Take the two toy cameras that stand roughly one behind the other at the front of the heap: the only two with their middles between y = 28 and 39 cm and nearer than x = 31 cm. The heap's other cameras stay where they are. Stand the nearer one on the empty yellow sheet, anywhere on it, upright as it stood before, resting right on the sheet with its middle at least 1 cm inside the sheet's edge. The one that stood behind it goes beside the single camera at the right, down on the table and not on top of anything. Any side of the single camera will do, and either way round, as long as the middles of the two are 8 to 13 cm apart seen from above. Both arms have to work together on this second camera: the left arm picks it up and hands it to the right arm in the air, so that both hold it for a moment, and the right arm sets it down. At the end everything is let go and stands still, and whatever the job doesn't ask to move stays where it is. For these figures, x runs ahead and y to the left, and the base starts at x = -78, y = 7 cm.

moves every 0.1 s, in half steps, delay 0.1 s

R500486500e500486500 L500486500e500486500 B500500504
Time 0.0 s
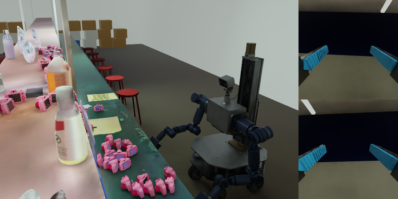C520 R491837800433570476467500594091e606790848 L576843605431567471462502592092e696793649 E500515

R502476505e501472503 L497468501e499472497
R502468505e501464503 L497460501e499464497
R501468503e500464500 L497462501e498464499
R501468503e500464500 L497462501e498464499
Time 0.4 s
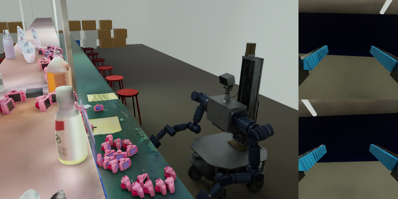C520 R491831799433570476467500594091e606786848 L577838605432567470462502592092e696788649 E500515

R500468504e499464502 L498462499e498464499
R500466504e499464502 L498462499e498464499
R501466503e500464500 L497462501e498464499
R501468503e500464500 L497462501e499464497
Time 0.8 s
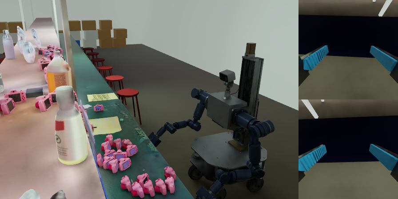C520 R491824799433570476467500594091e606778848 L577831605432567471462502592092e696781649 E500515

R501468503e500466500 L498462499e499464497
R500468504e500466500 L498462499e500464500
R500468504e499464502 L497462501e500464500
R501468503e499464502 L497462501e500464500
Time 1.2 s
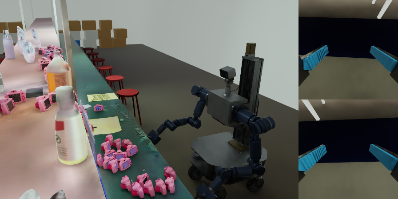C520 R491817799433570476467500594091e606772848 L577824605432567471462502592092e696774649 E500515

R501468503e502464501 L497462501e500464500
R501466503e502466501 L497462501e501464498
R501466503e501466503 L498462499e501464498
R503468503e501466503 L498462499e500464500
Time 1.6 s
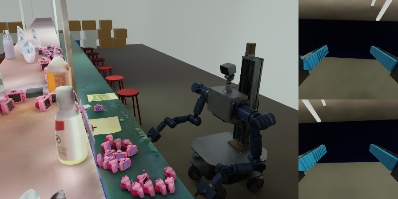C520 R491810799433570476467500594091e606764848 L577817605432567471462501592092e696767649 E500515

R502468505e502464501 L497462501e500464500
R500468504e500464500 L497462501e500464500
R501468503e499464502 L500462500e501464498
R501468503e499464502 L498460499e501464498
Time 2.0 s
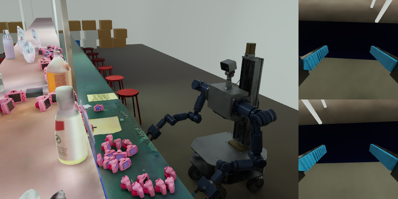C520 R491803799433570476467500594091e606757848 L577810605432567471462501592092e696760649 E500515

R500468504e500464500 L497462501e498464499
R501466503e500466500 L497462501e498466499
R501466503e499466502 L498462499e498466499
R500468504e499464502 L498462499e500464500
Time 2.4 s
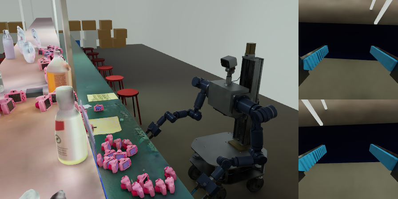C520 R491796799433570476467500594091e606751848 L577803605432567471462501592092e696753649 E500515

R500468504e500464500 L497462501e501464498
R501468503e500464500 L497462501e499464497
R501468503e500464500 L498462499e500464500
R501466503e499464502 L498462499e500464500
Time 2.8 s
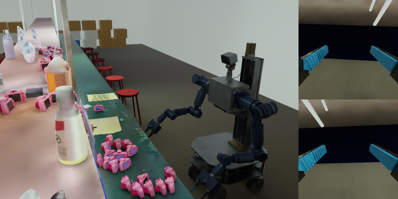C520 R491789799433570476467500594091e606744848 L577796605432567471462501592092e696746649 E500515

R501466503e499464502 L497462501e501464498
R500468504e502464501 L497462501e501464498
R500468504e502464501 L498462499e500464500
R500468504e501466503 L498462499e500464500
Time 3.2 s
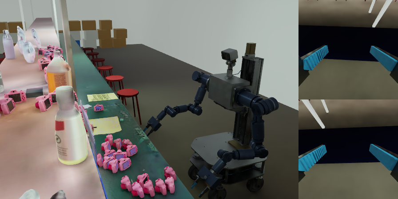C520 R491782799433570476467500594091e606736848 L577789605432567471462501592092e696739649 E500515

R501468503e501466503 L497462501e501466498
R501466503e502464501 L497462501e501464498
R501466503e502464501 L498462499e500464500
R501468503e501464503 L500460500e500464500
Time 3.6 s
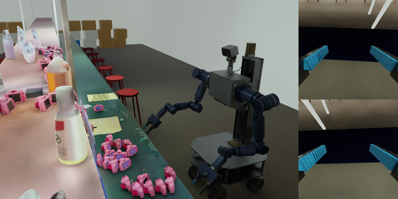C520 R491775799433570476467500594091e606729848 L577782605432567471462501592092e696732649 E500515

R500468504e501464503 L499462502e500464500
R500466504e502466501 L497462501e498464499
R501466503e502466501 L498462499e499464497
R501468503e501464503 L498462499e499464497
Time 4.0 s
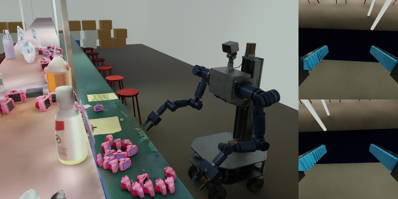C520 R491768799433570476467500594091e606722848 L577775605432567471462501592092e696725649 E500515

R501468503e501464503 L497462501e498464499
R503468503e502466501 L497462501e500464500
R501468503e502466501 L498462499e498464499
R500468504e499464502 L498462499e501464498
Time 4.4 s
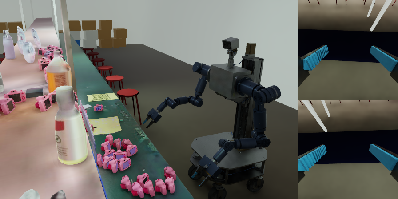C520 R491761799433570476467500594091e606715848 L577768605432567471462501592092e696718649 E500515

R500466504e499464502 L497462501e501464498
R501466503e500464500 L497462501e498464499
R501468503e502464501 L497462501e500464500
R500468504e501466503 L498462499e500464500
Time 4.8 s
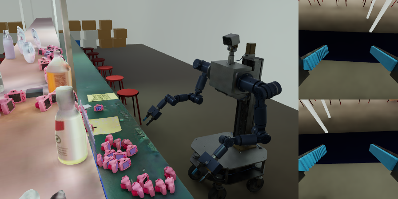C520 R491754799433570476467500594091e606708848 L577761605432567471462501592092e696711649 E500515

R500466504e499466502 L498462499e500466500
R501468503e502466501 L498462499e501464498
R501468503e502464501 L499462502e501464498
R501466503e501464503 L497462501e500464500
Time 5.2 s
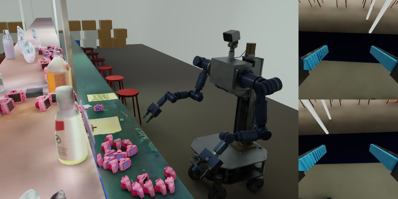C520 R491747799433570476467500594091e606702848 L577754605432567471462502592092e696704649 E500515

R500468504e501464503 L497462501e498464499
R500468504e502464501 L498462499e501464498
R501466503e502466501 L498462499e501464498
R503468503e501466503 L497462501e500464500
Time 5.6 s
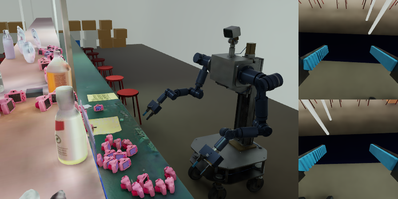C520 R491740799433570476467500594091e606695848 L577747605432567471462501592092e696697649 E500515

R500480504e501476503 L497474501e500476500
R501494503e500490500 L497488501e500490500
Re502498501 L500496500e500498500
R500502504e502498501 Le500498500
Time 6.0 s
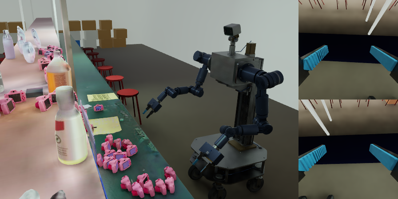C520 R491737799433570476467500594091e606691848 L577744605432567471462502592092e696694649 E500515

R500502504e500498500 L497496501e499498497
R501502503e501498503 Le499498497
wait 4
E550649
E550649
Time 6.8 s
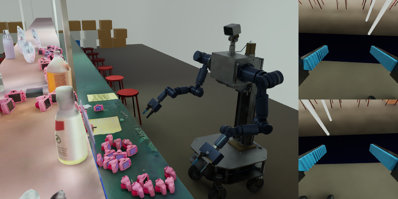C520 R491737799433570476467500594091e606691848 L577744605432567471462502592092e696694649 E501519

E520605
E502534
hold
hold
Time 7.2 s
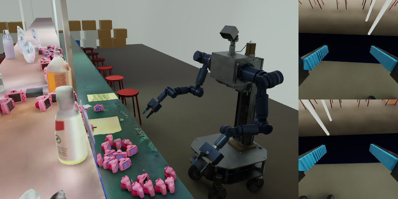C520 R491737799433570476467500594091e606691848 L577744605432567471462502592092e696694648 E510545

hold
R512486491501498498500 L504482493504496493488
R521472480 L507464488508494486488
R536454463502494497500e487494518 L511438481514490480500
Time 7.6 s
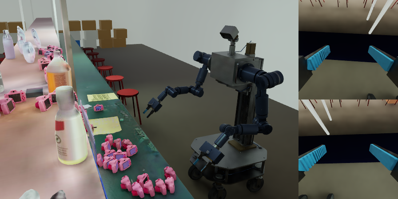C520 R493735798434571476467500594091e605691848 L578741604435570471460501592082e694693646 E510545

R549440452503490495500e476490521 L517422475518486474500
R558426446504488493500 L521404468522482467500
R564418440505490491500 L521388464527480463500
R568416433504488493500e458484477 L518380462527480463500
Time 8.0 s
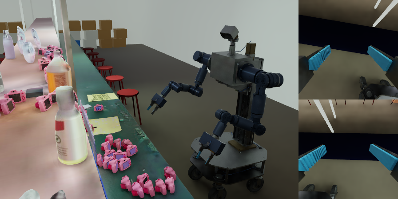C520 R504721788439575474461499592091e601689848 L582724599456587477450498587081e676687635 E510545

R568416433502488492500e448478478 L520380463525480461500
R564418440505490491500 L518388466523482465500
R564414436504488493500 L513392466523484469500
R568412433502488492500e450466431 L514418476520486475500
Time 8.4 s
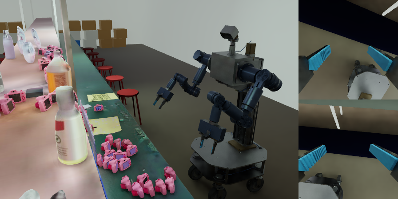C520 R519704774446579472453499588091e592685839 L587701591485598490438498578081e649667622 E510545

R568412433504488493500e449458425 L508436482513490482500
R560420438503488495500 L505454487507494488500
R558424441501490494500 L503468490505494491500
R546438453503492495500 L500484496503498495500
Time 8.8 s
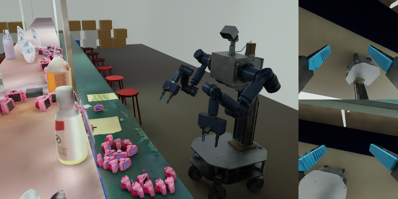C520 R533686761453583469445500584091e584678823 L589689588499600499432500573081e639652615 E510545

R535454465502494497500 L499492497e505490484
R524470475 Le509496485
R518476481501496498500e485478482
R510486492e484486495
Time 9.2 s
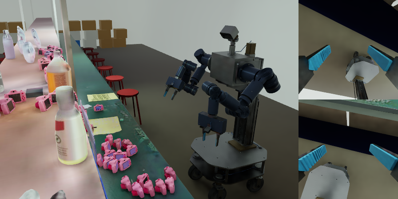C520 R540677754456584469442500582091e582671812 L589688587501600500431500573081e639649613 E510545

R500496500
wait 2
B504498500
B508495500
B513493500
B516491500
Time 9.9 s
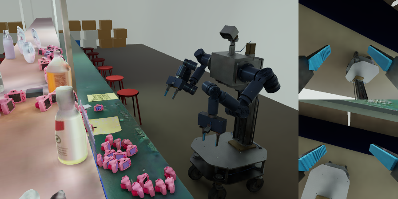C520 R540676753457584468441500581091e580670811 L589688587500600500431500573081e638649613 E510545

B518490500
B519489500
B519489500
B519489500
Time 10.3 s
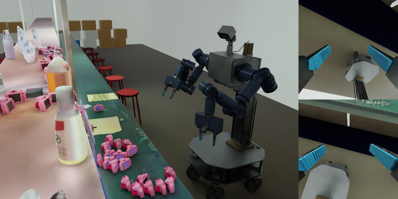C520 R536676754457584468441500581091e575670812 L584688588500600500431500573081e634649614 E510545

B519489500
B519489500
B518489500
B518489500
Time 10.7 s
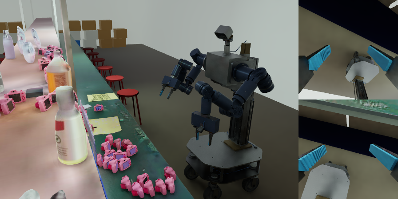C520 R530676755457584468441500581091e570670813 L579688589500600500431500573081e629649615 E510545

B518490500
B519490500
B519490500
B519489500
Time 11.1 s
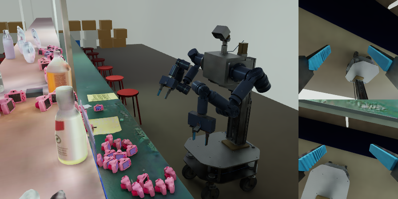C520 R526676755457584468441500581091e565670814 L574688590500600500431500573081e624649615 E510545

B519489500
B519489500
B518489500
B518489500
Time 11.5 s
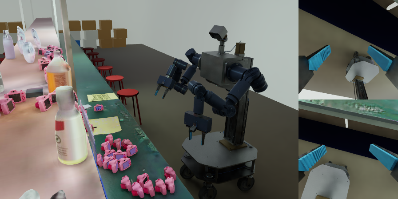C520 R520676756457584468441500581091e560670815 L569688591500600500431500573081e619649616 E510545

B518490500
B519490500
B519490500
B519489500
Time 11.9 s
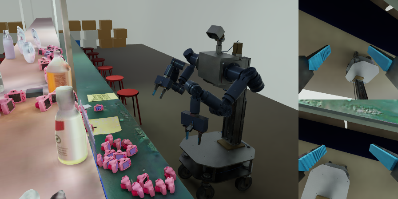C520 R516676757457584468441500581091e555670816 L564688591500600500431500573081e614649617 E510545

B519489500
B519489500
B518489500
B518489500
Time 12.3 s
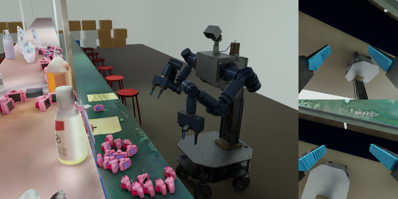C520 R510676758457584468441500581091e550670816 L559688592500600500431500573081e609649618 E510545

B518489500
B519490500
B519490500
B519490500
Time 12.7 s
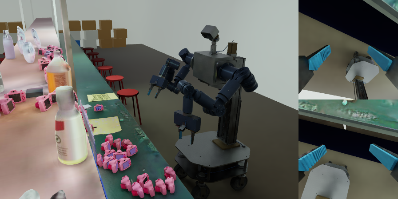C520 R506676759457584468441500581091e545670817 L554688593500600500431500573081e604649619 E510545

B519489500
B518489500
B518489500
B518489500
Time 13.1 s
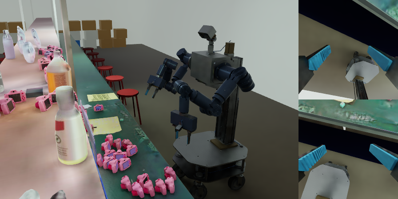C520 R501676759457584468441500581091e540670818 L549688594500600500431500573081e599649619 E510545

B519489500
B519489500
B519490500
B519490500
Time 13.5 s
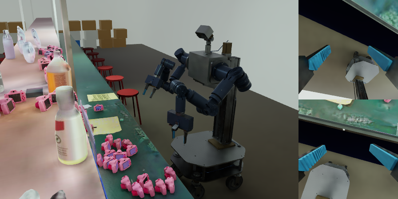C520 R496676760457584468441500581091e535670819 L544688595500600500431500573081e594649620 E510545

B519490500
B518489500
B518489500
B518489500
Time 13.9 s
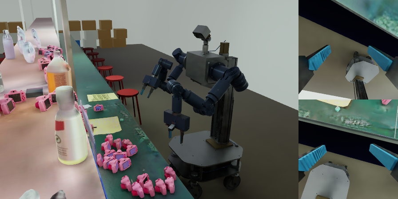C520 R491676761457584468441500581091e530670820 L539688596500600500431500573081e589649621 E510545

B519489500
B519489500
B519489500
B519489500
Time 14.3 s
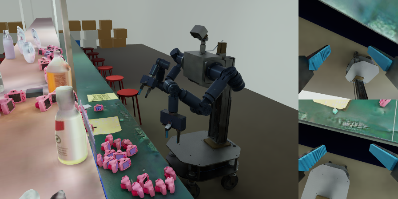C520 R486676762457584468441500581091e525670820 L534688596500600500431500573081e584649622 E510545

B519490500
B519490500
B518490500
B518489500
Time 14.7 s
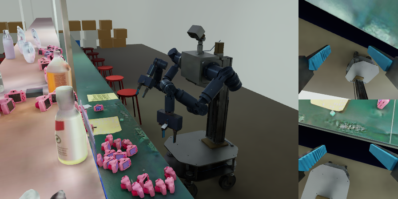C520 R481676763457584468441500581091e520670821 L529688597500600500431500573081e579649623 E510545

B518489500
B518489500
B519489500
B519489500
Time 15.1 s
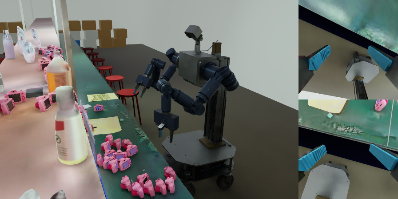C520 R476676764457584468441500581091e515670822 L524688598500600500431500573081e574649624 E510545

B519490500
B519490500
B519490500
B519489500
